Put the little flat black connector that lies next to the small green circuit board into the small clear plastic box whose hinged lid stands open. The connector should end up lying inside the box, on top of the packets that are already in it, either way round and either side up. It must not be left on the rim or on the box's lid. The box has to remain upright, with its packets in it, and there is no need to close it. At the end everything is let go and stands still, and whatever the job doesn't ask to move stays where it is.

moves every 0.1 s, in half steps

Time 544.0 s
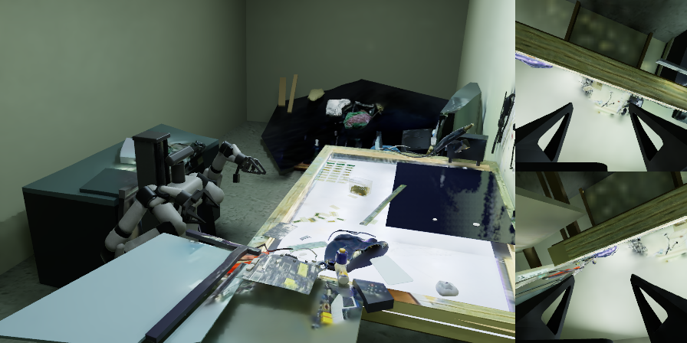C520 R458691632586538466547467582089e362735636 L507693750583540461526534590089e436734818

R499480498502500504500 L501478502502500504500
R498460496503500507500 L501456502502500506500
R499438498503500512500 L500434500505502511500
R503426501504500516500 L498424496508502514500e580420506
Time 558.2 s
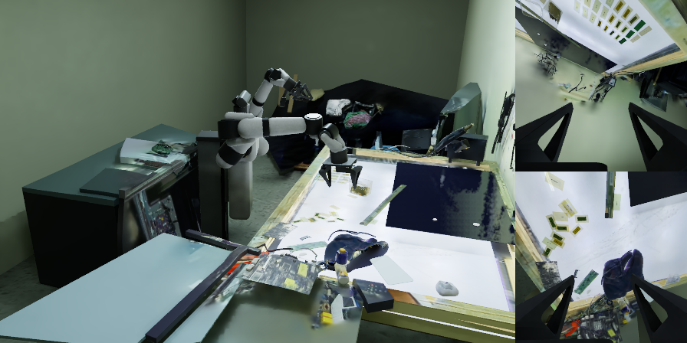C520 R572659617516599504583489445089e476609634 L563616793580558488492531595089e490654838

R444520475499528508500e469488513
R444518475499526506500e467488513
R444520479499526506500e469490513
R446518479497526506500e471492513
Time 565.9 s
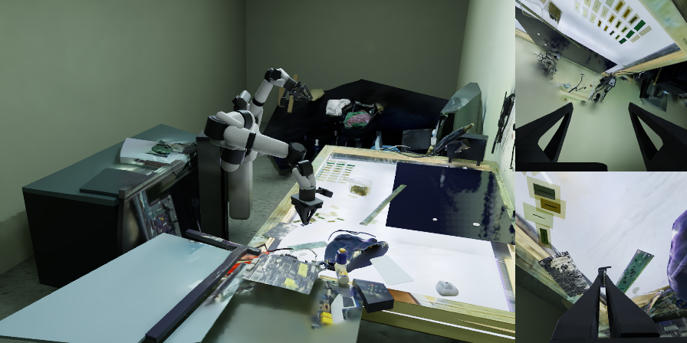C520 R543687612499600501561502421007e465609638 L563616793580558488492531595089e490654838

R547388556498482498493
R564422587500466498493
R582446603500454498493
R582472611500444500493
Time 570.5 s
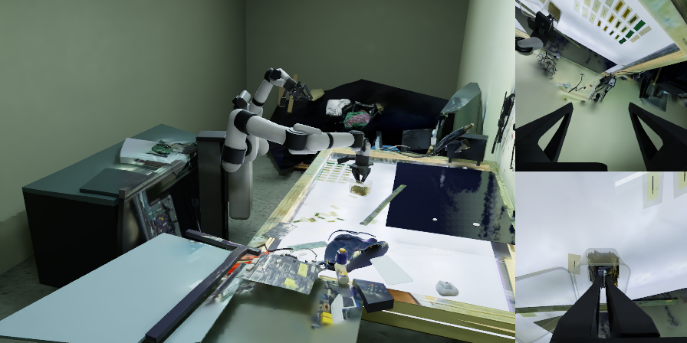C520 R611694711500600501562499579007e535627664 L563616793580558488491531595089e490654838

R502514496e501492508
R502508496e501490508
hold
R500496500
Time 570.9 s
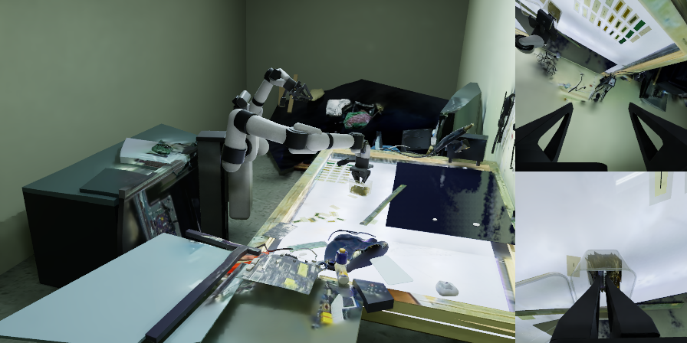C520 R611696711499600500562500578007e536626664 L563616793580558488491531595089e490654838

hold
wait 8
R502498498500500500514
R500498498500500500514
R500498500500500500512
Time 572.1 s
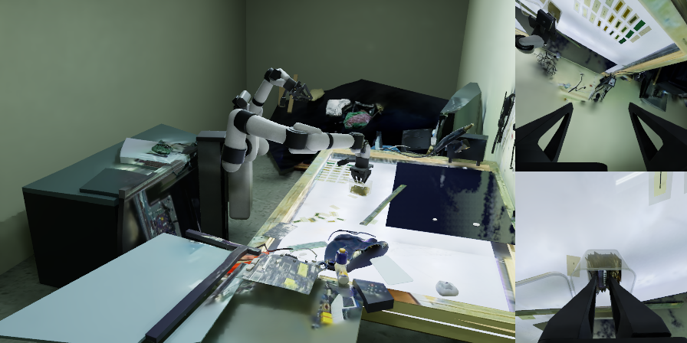C520 R611696711500600500562500578018e536626664 L563616793580558488491531595089e490654838

hold
hold
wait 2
R500480500
R498462500
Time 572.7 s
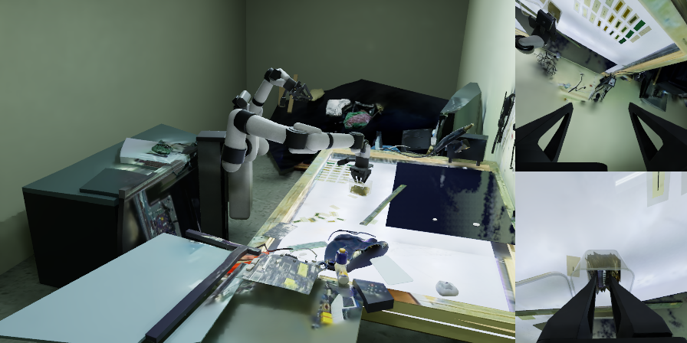C520 R611695711499600501562500578020e535625665 L563616793580558488491531595089e490654838

R500424500
R498398500
R500394498498500500519
R498404496498498500519e486448519
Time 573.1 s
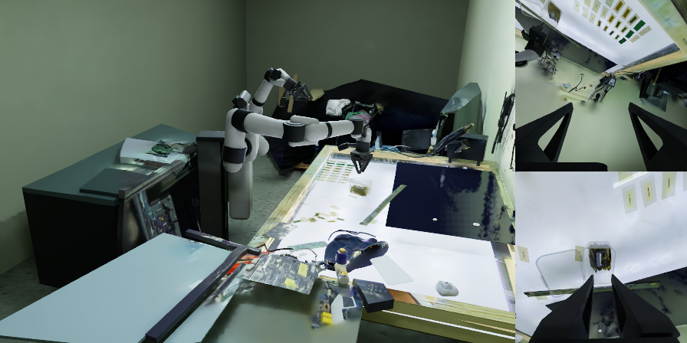C520 R611677712500600502563499578032e533619666 L563616793580558488491531595089e490654838

R498434496498498500518e488456521
R499456494496498500508
R496480502
R494496505
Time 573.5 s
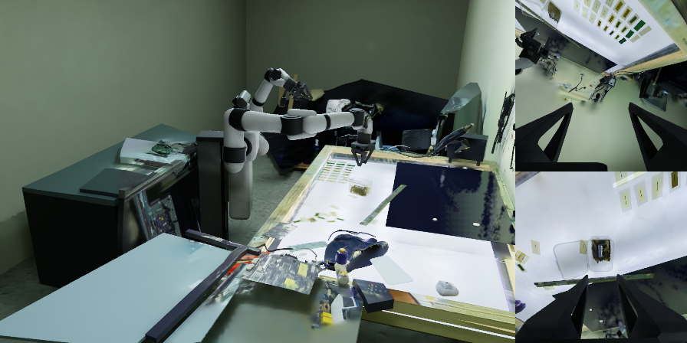C520 R611669711500600501563499578044e532614668 L563616793580558488492531595089e490654838

R496498500
R496498498
hold
hold
hold
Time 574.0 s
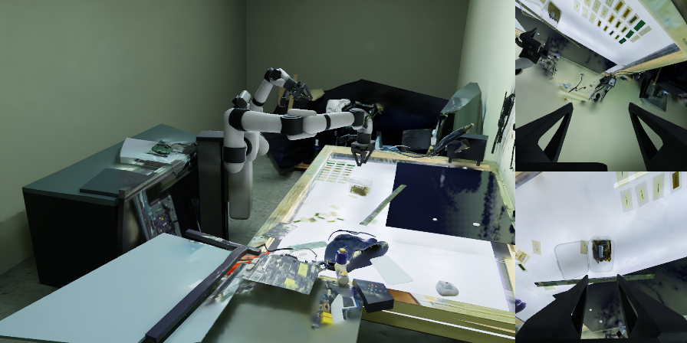C520 R611669711500600501563500578044e532614668 L563616793580558488492531595089e490654838

hold
hold
hold
hold
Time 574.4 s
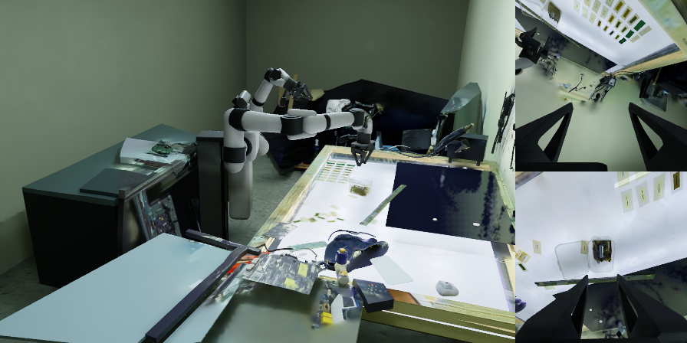C520 R611669711500600500562500578044e532614668 L563616793580558488492531595089e490654838

hold
hold
hold
hold
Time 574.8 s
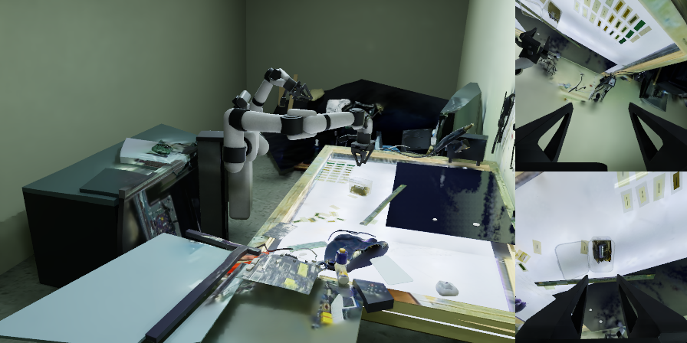C520 R611669711500600500562500578044e532614668 L563616793580558488492531595089e490654838

hold
hold
hold
hold
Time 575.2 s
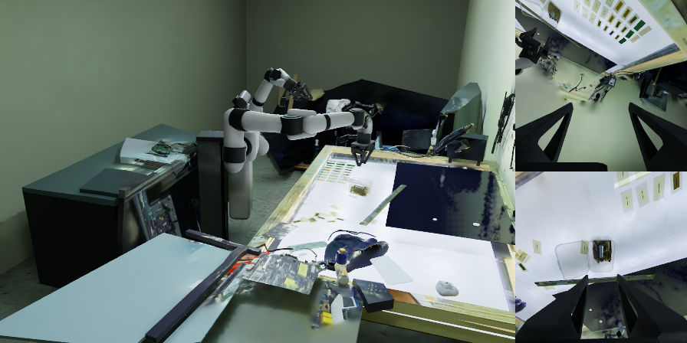C520 R611669711500600500562500578044e532614668 L563616793580558488492531595089e490654838

done
